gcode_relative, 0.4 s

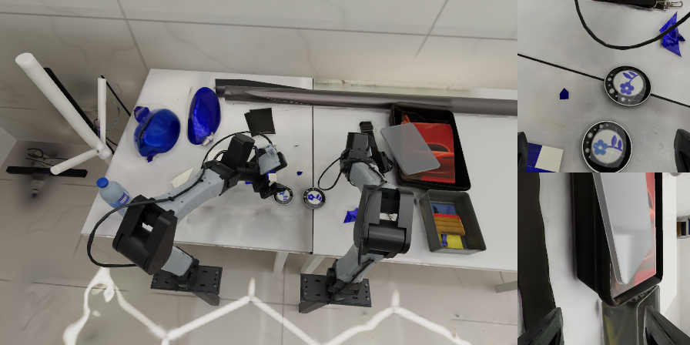R 381 -383 116, 34 -79 -52, -3 -56 83, 53. L 301 -32 155, 28 -77 -57, -94 -34 0, 93. Camera -137 0 931, 50 3 -87, 8 -100 0

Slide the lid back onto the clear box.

T1 G91 G1 X43.4 Y0.6 Z-23.2 A-11.8 B5.4 C-0.3 S45.3
